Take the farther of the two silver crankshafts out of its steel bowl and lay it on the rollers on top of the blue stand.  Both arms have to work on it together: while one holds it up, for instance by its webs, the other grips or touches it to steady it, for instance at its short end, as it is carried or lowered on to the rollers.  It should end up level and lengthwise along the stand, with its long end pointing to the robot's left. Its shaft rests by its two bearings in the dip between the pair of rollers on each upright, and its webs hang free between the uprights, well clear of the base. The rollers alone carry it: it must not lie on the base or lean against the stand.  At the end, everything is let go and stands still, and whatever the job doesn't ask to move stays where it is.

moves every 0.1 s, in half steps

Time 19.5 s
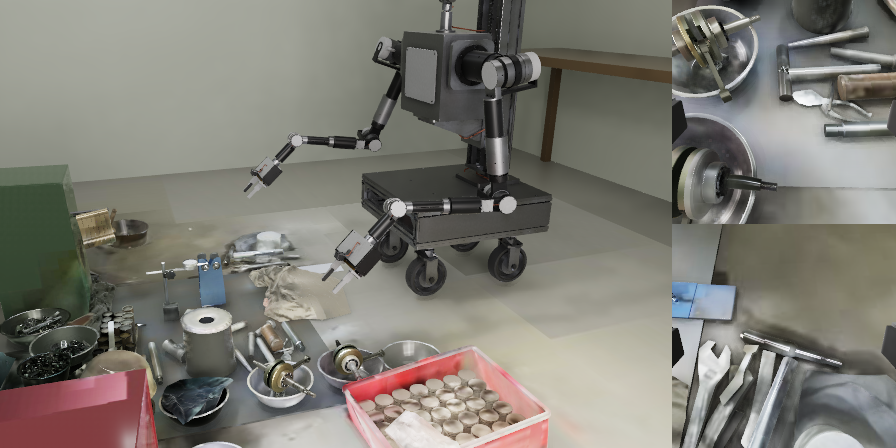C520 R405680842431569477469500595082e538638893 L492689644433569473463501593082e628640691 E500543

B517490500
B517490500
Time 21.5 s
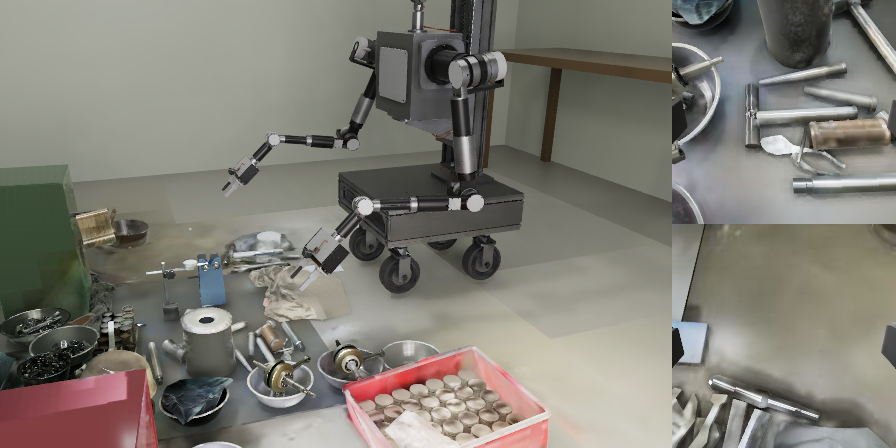C520 R381680846431569477469500595082e514638898 L468689648433569473463501593082e604640695 E500543

B517489500
B517489500
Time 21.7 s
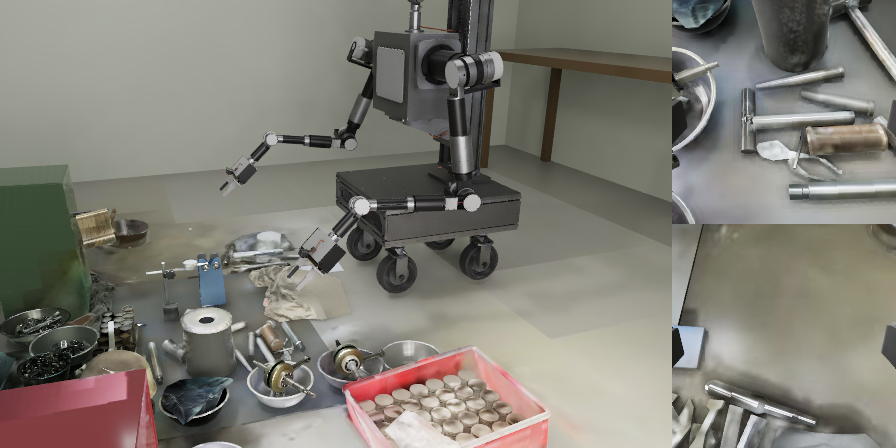C520 R378680847431569477469500595082e512638898 L466689649433569473463501593082e602640696 E500543

B516490500
B516490500
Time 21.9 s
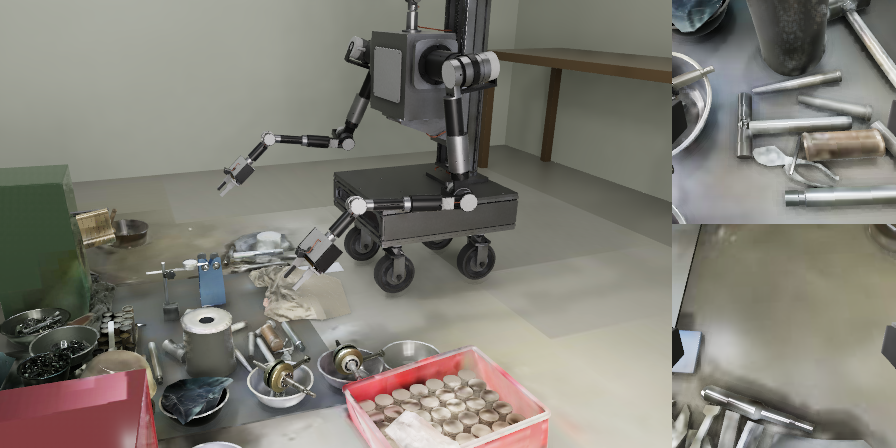C520 R376680847431569477469500595082e509638899 L463689649433569473463501593082e599640696 E500543

B516490500
B517489500
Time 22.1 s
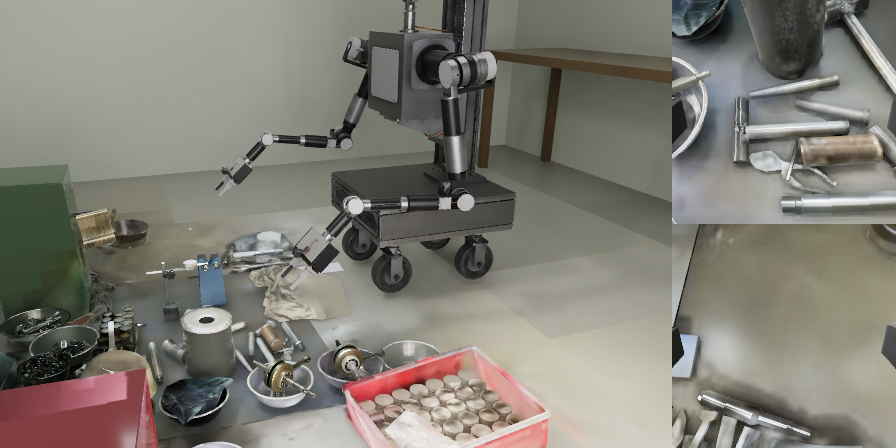C520 R374680847431569477469500595082e507638899 L461689650433569473463501593082e597640697 E500543

B517489500
B517489500
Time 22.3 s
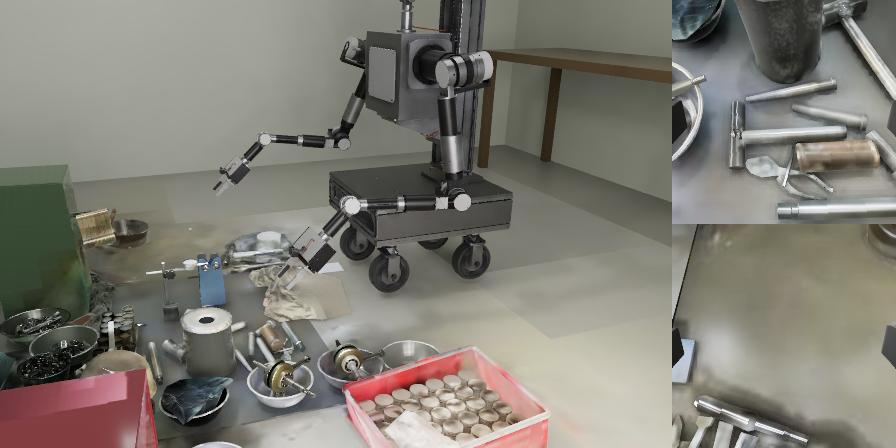C520 R371680848431569477469500595082e505638899 L459689650433569473463501593082e595640697 E500543

B517489500
B516490500
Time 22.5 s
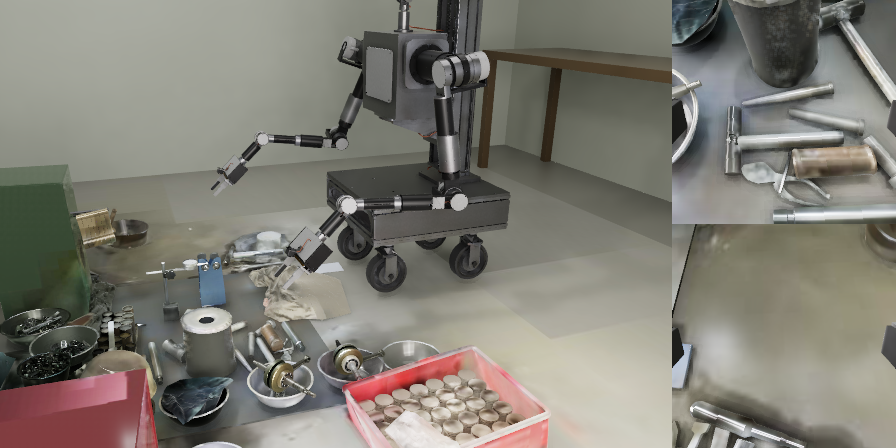C520 R369680848431569477469500595082e502638900 L456689651433569473463501593082e592640698 E500543

B516490500
B516490500
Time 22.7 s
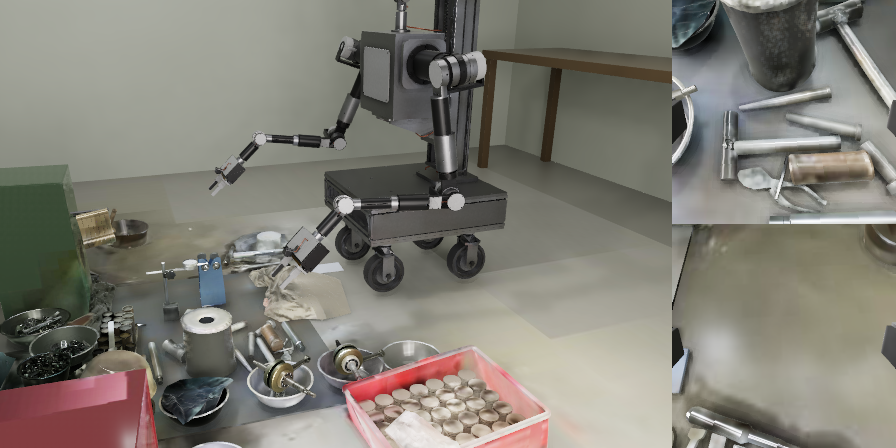C520 R366680849431569477469500595082e500638900 L454689651433569473463501593082e590640698 E500543

B517489500
B517489500
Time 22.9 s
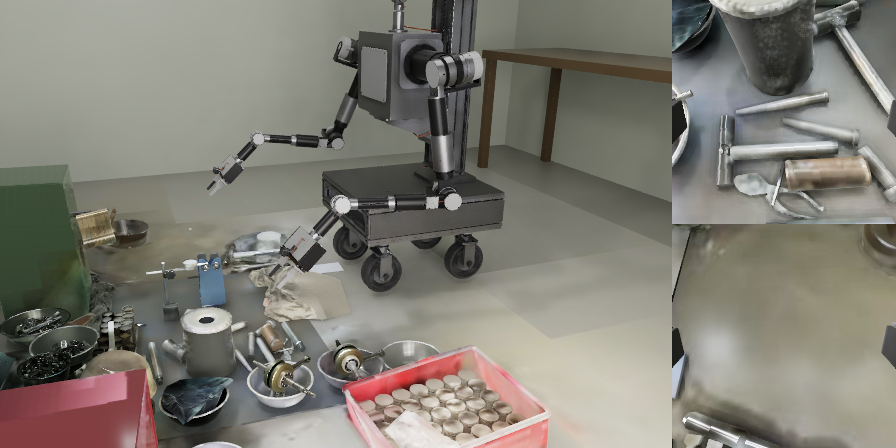C520 R365680849431569477469500595082e498638901 L452689651433569473463501593082e588640698 E500543

B517489500
B512492500
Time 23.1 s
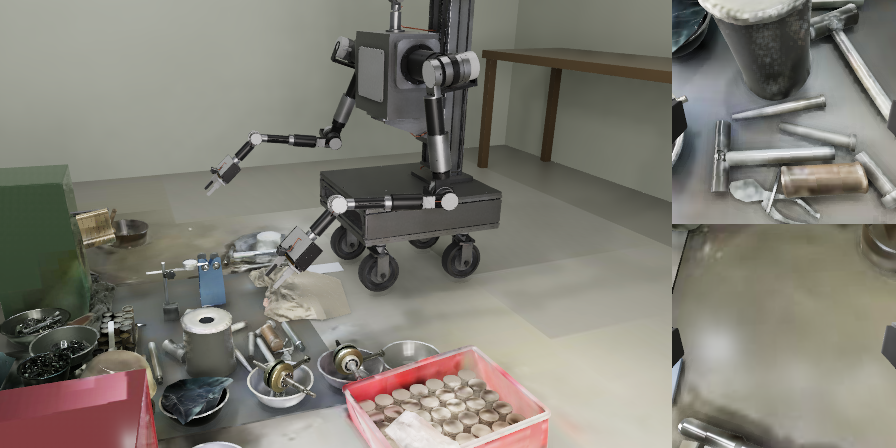C520 R362680850431569477469500595082e495638901 L449689652433569473463501593082e585640699 E500543

B508495500
B504497500
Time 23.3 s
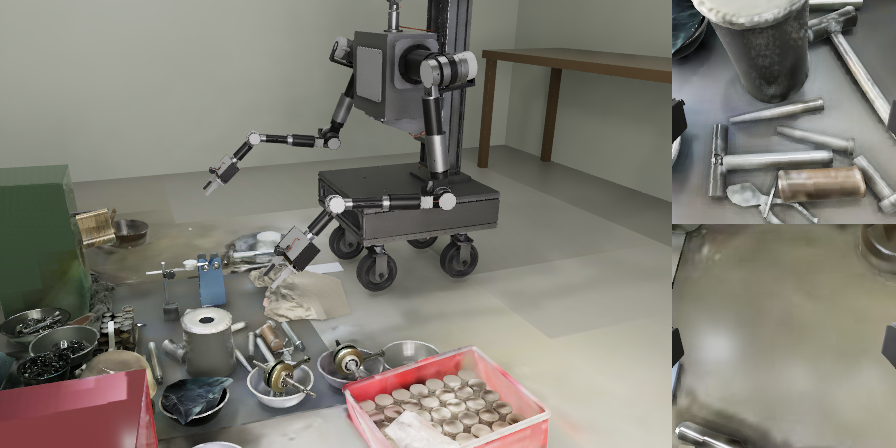C520 R361680850431569477469500595082e494638902 L448689652433569473463501593082e584640699 E500543

hold
hold
hold
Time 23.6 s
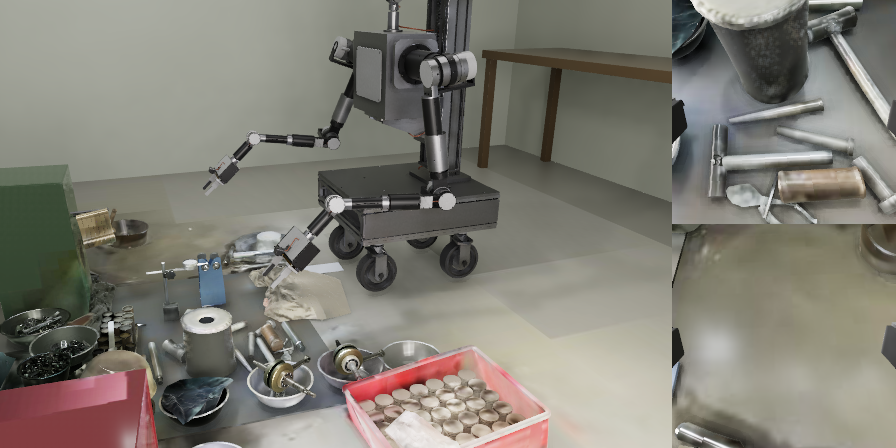C520 R360680850431569477469500595082e494638902 L448689652433569473463501593082e584640699 E500543

L504500484501498498475
L506502470503494497475
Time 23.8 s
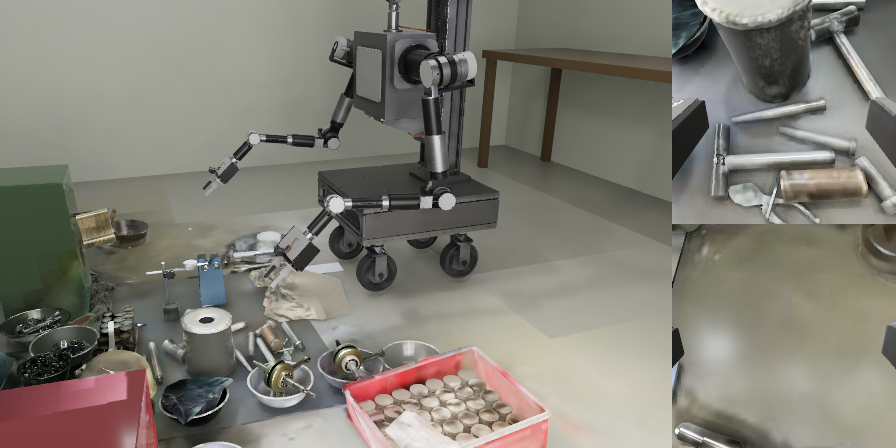C520 R360680850431569477469500595082e494638902 L448689650434570472462501592061e583640698 E500543

L510504448505490493493
L513506433505486491500
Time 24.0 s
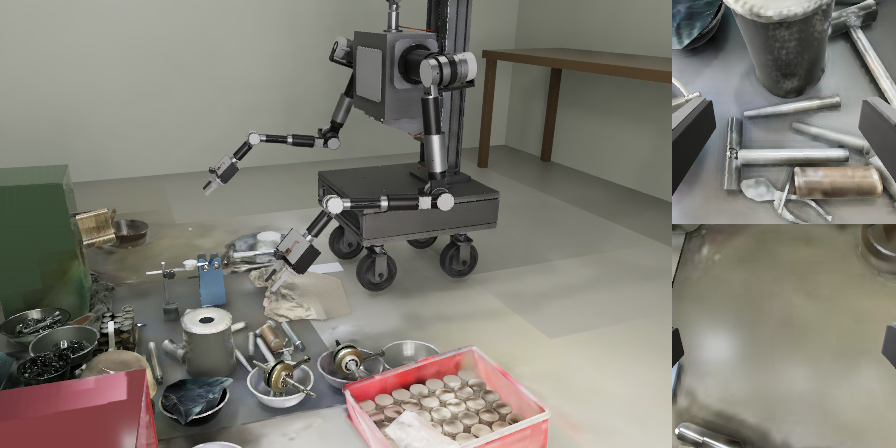C520 R360680850431569477469500595082e494638902 L449690646437572472459500591058e582640696 E500543

L515504416507482492500
L518506407510482489500
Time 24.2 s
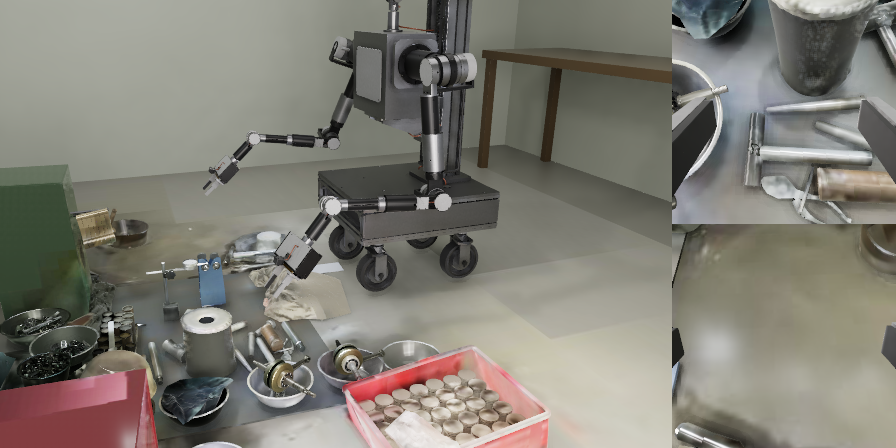C520 R360680850431569477469500595082e494638902 L452691635443576470452499588057e578639691 E500543

L518504402508482488500
L516504402506480489500
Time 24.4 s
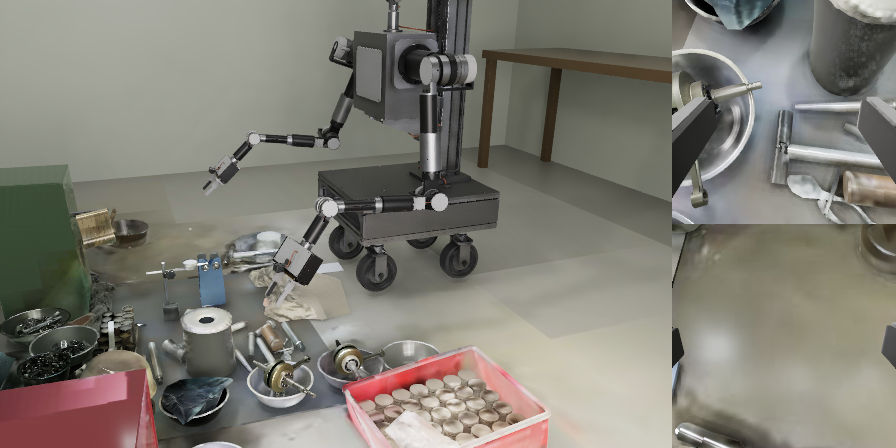C520 R360680850431569477469500595082e494638902 L454692625449580468446499584057e574637686 E500543

L518508402508480490500
L517510404508480488500
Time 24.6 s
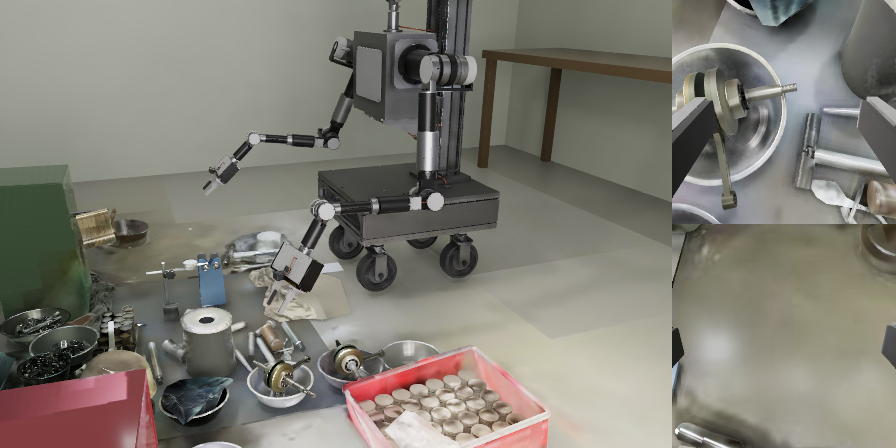C520 R360680850431569477469500595082e494638902 L456694615455583467439498579057e570635681 E500543

L517518406508480488500
L515524410508482490500
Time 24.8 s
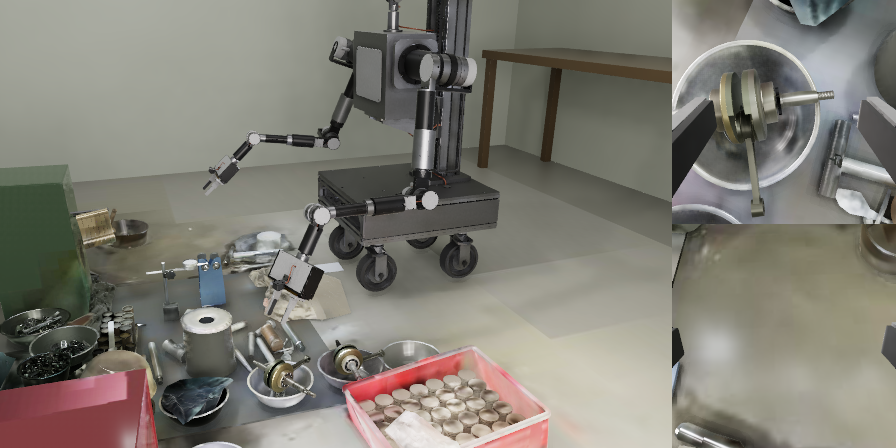C520 R360680850431569477469500595082e494638902 L458697605461586467434499575057e564633676 E500543

L513542434508484490500
L506556460507484492500
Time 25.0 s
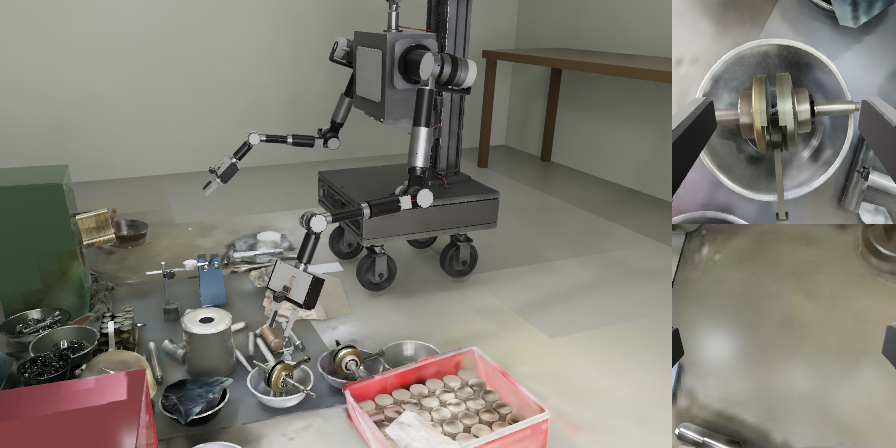C520 R360680850431569477469500595082e494638902 L460702598467588467429499570057e560630672 E500543

L502552482505488493500
L501544496505490493500
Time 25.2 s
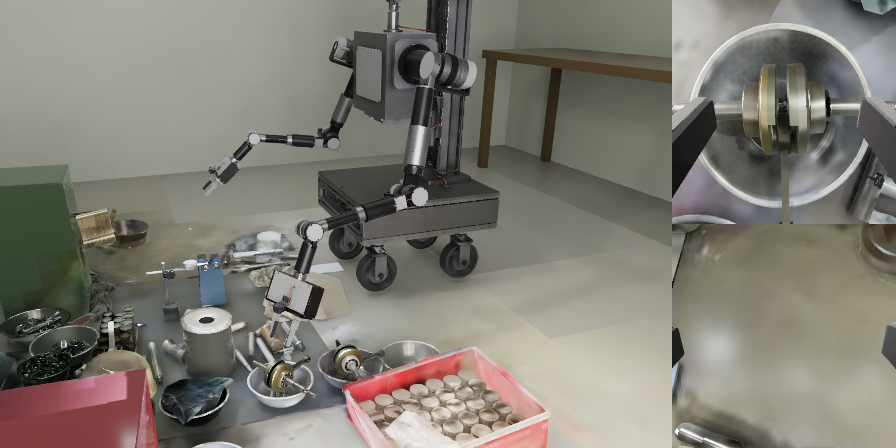C520 R360680850431569477468500595082e494638902 L461707596471590467426500567057e556629671 E500543

L500532500504492495500
L498520499
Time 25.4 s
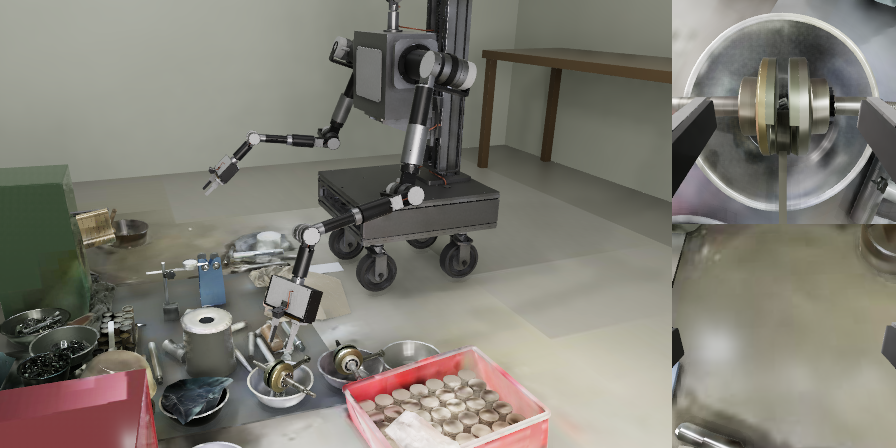C520 R360680850431569477468500595082e494638902 L461710596472590467424500565057e554628671 E500543

L498510499
hold
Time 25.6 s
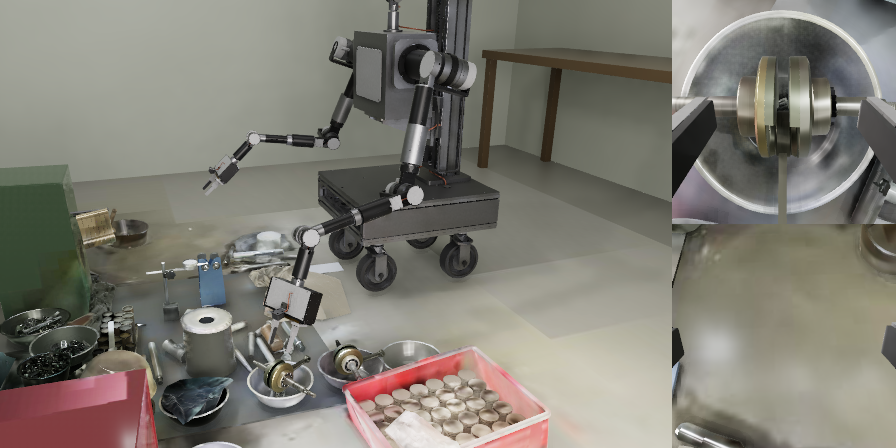C520 R360680850431569477468500595082e494638902 L461711596473590467424500565057e554628671 E500543

hold
hold
L499512496
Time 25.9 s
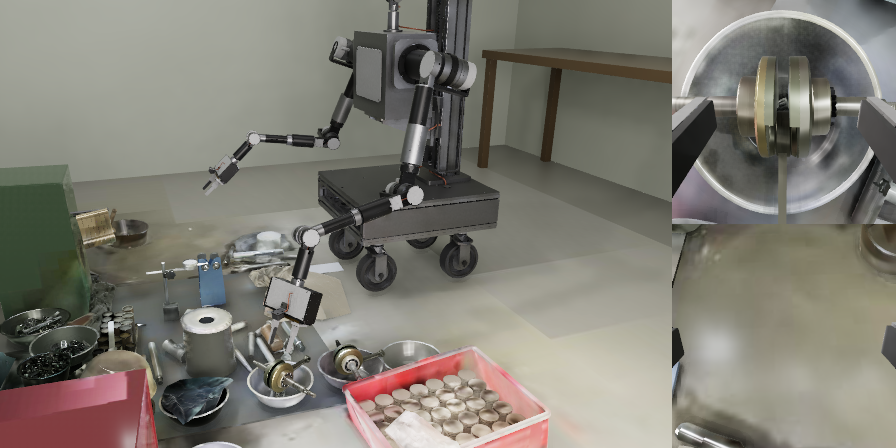C520 R360680850431569477468500595082e494638902 L460712596472590467424500565057e553628671 E500543

L498522493503500499500
L498532493
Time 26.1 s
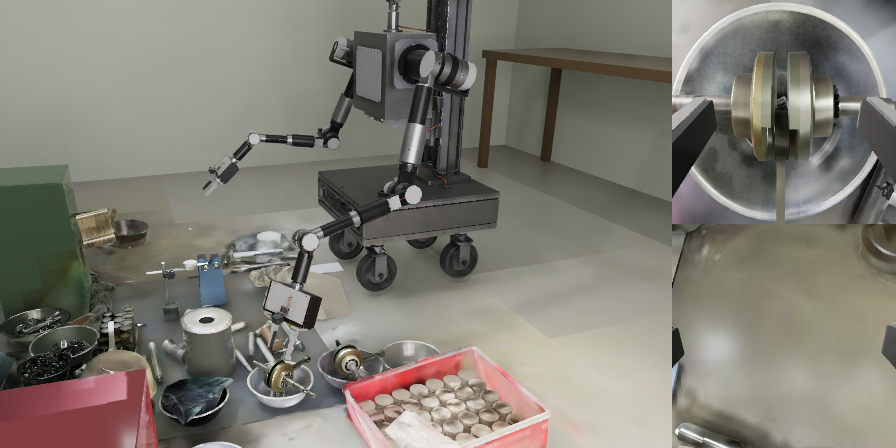C520 R360680850431569477468500595082e494638902 L460715596473591468424500565057e552627671 E500543

L497536490
L501538496
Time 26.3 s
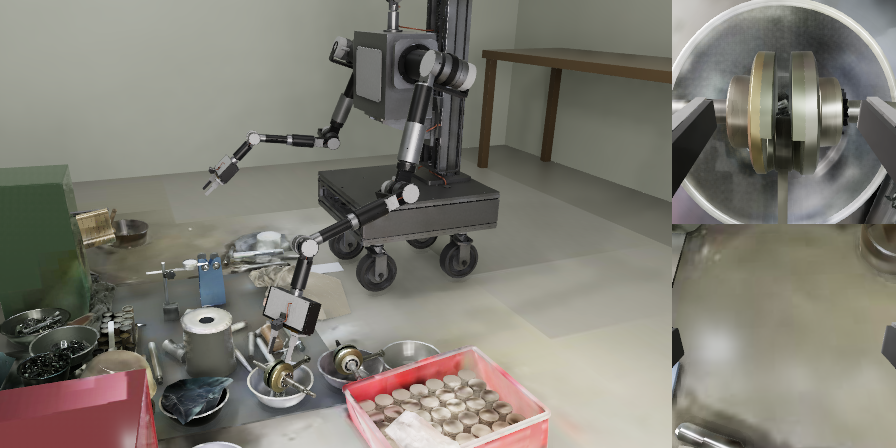C520 R360680850431569477468500595082e494638902 L460719595473591468424500565057e550626670 E500543

L500536500
L502528501
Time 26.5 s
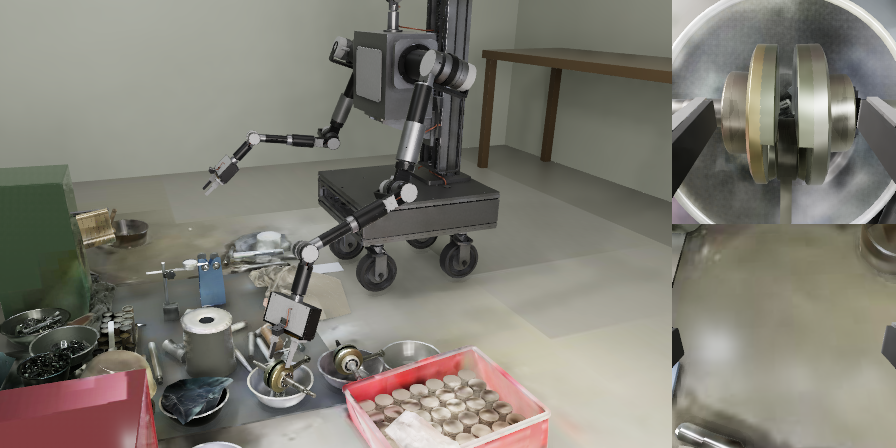C520 R360680850431569477468500595082e494638902 L460722595473591468424500565057e548625669 E500543

L500520500
L500514500
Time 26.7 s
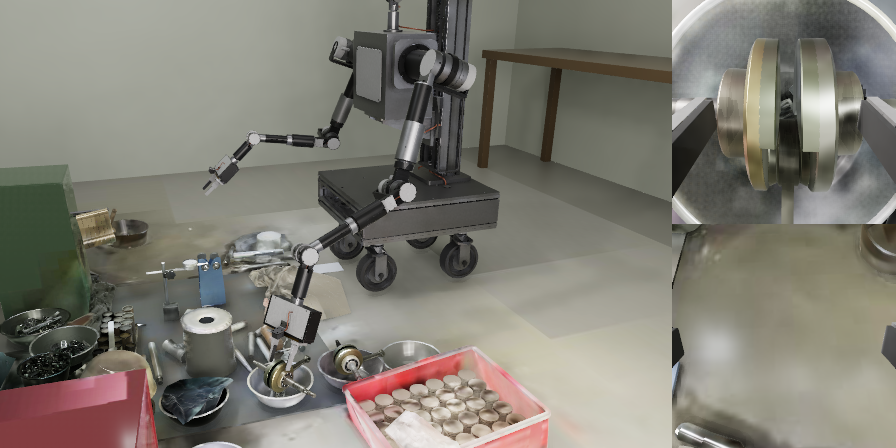C520 R360680850431569477468500595082e494638902 L460724595473591468424500565057e548625669 E500543

L500508500
L500504500
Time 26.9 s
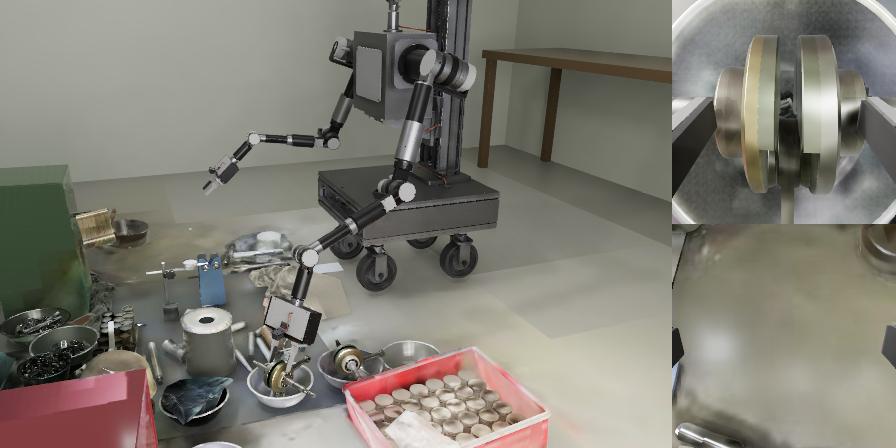C520 R360680850431569477468500595082e494638902 L460725595473591468424500565057e547625669 E500543

hold
hold
hold
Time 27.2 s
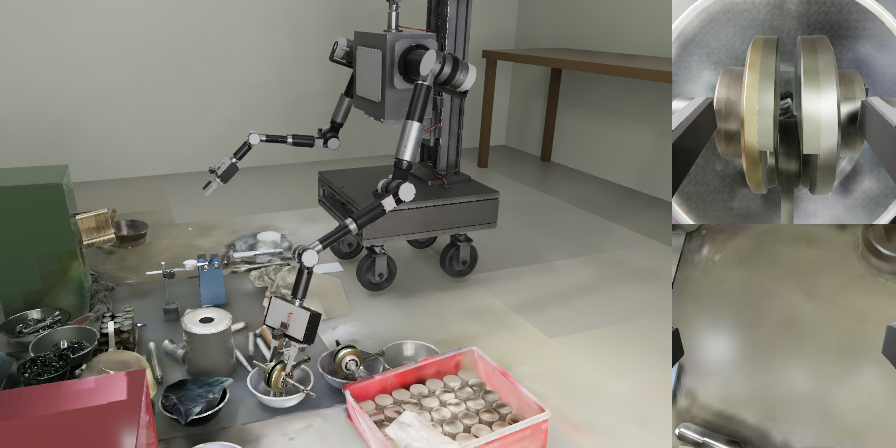C520 R360680850431569477468500595082e494638902 L460725595473591468424500565057e547625669 E500543

L500504500500502500492
L501506498500504500492
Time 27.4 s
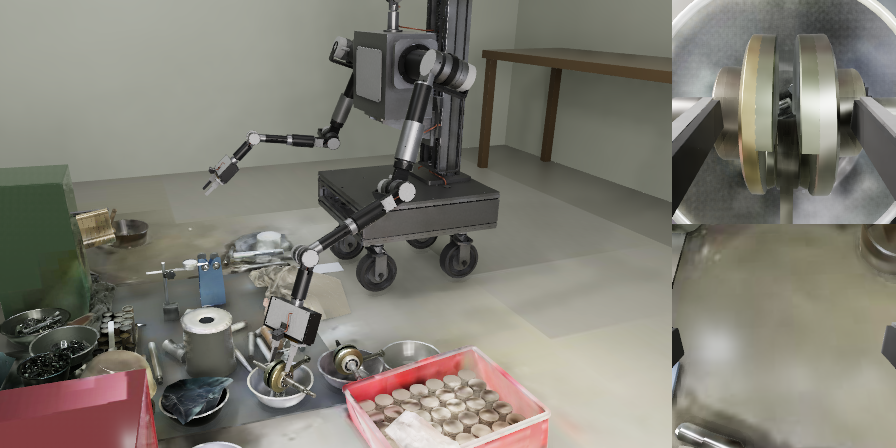C520 R360680850431569477468500595082e494638902 L460725595473591469425500566051e547625669 E500543

L501506498
L500508500
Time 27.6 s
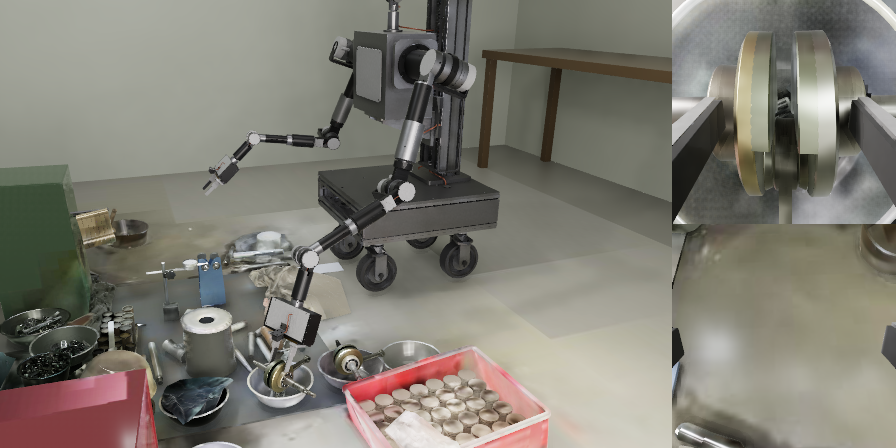C520 R360680850431569477468500595082e494638902 L460726595472591469425500566050e547625669 E500543

L500508500
L500500500
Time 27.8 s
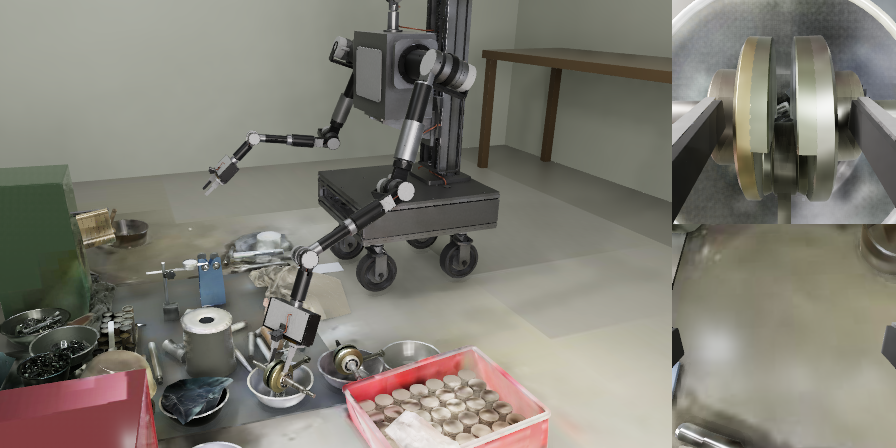C520 R360680850431569477468500595082e494638902 L459726594472591469425500566050e546624668 E500543

L500500500
hold
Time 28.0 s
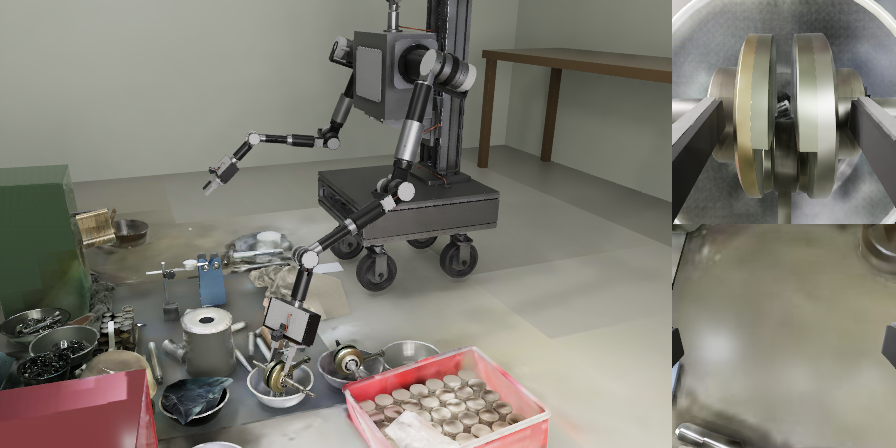C520 R360680850431569477468500595082e494638902 L460726594472591469425500566050e547624669 E500543

hold
R500502500500500500473 L500500500500500500460
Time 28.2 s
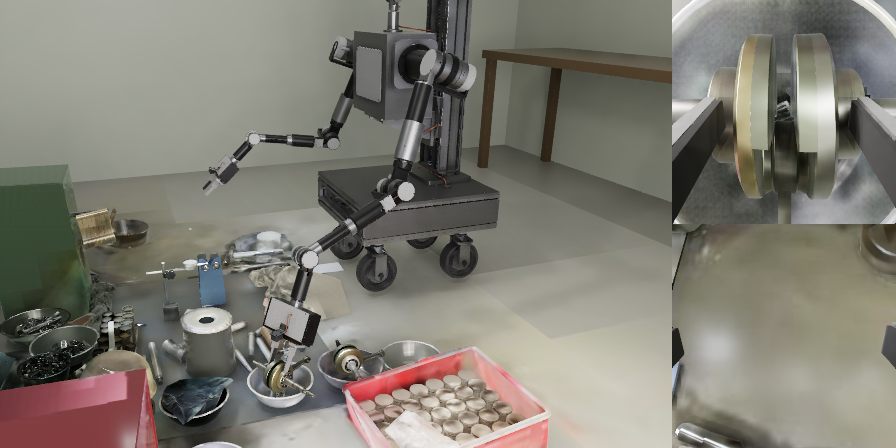C520 R360680850431569477468500595072e494638902 L459726594472591469425500566045e547624668 E500543

R500500500500500500473 L500500500500500500460
R500500500500500500494 L500500500500500500461
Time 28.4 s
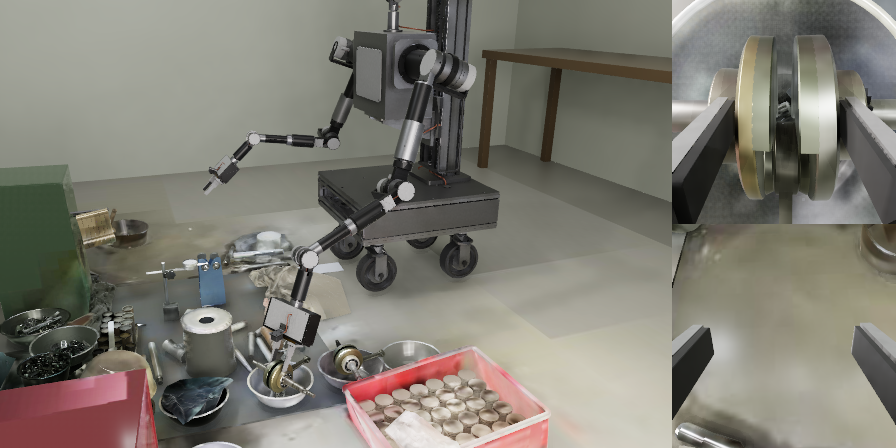C520 R360681850431569477468500595057e494638902 L459726594472591469425500566040e547624668 E500543

L502502501500500500460
L500494500500500500460
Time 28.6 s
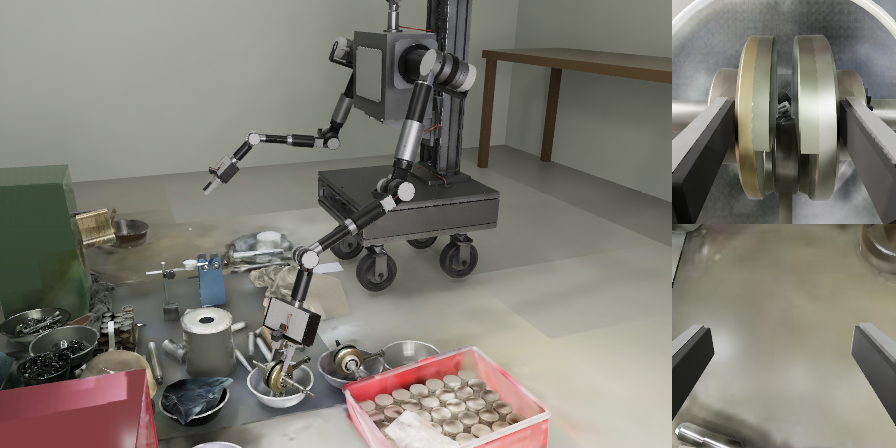C520 R360681850431569477468500595057e494638902 L460726594472591469425500566040e547624669 E500543

L500486500
L500476500
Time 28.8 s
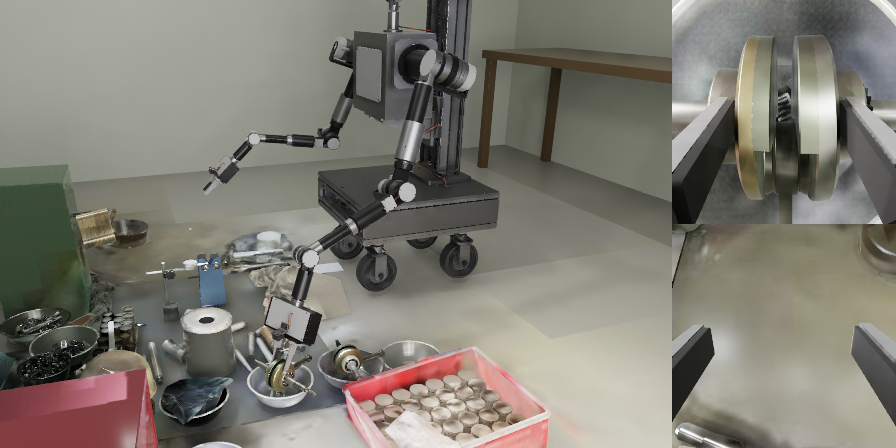C520 R360681850431569477468500595056e494638902 L460726595473591469425500566040e547625669 E500543

L500468500
L497448497
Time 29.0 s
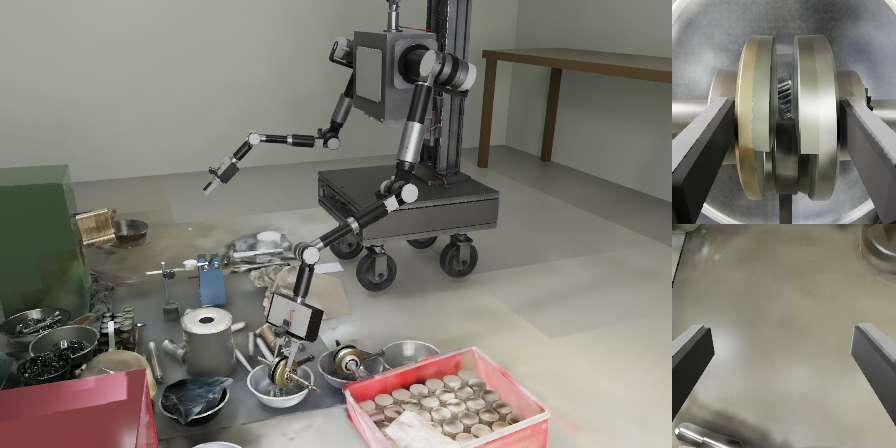C520 R360681850431569477469500595056e494638902 L462722597475592471425500566040e550626669 E500543

L493430495
L494414498
